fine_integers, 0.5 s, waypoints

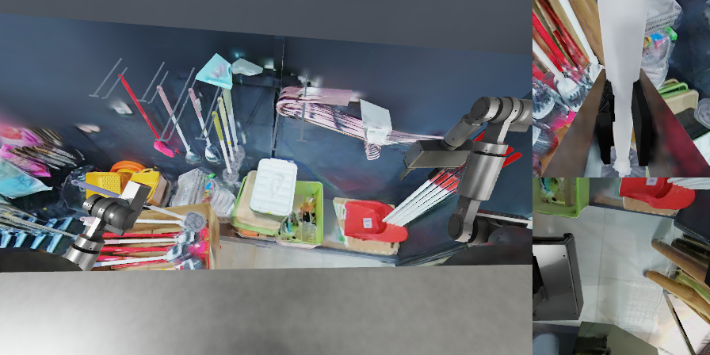R 462 -536 1081, -4 -1 -100, 0 -100 1, 96. L 430 463 918, 37 1 -93, 86 -38 34, 9. Base. Camera 64 -2 1776, 50 -1 -87, -1 -100 0
46188,-53612,108092,31292,21,-691,9600,42967,46320,91809,24100,16159,4771,914,0,0,0

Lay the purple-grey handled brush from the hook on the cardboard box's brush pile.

46197,-53601,108097,31286,-1,-687,9533,41806,57062,83426,22427,20353,98,0,-5,-2,-4
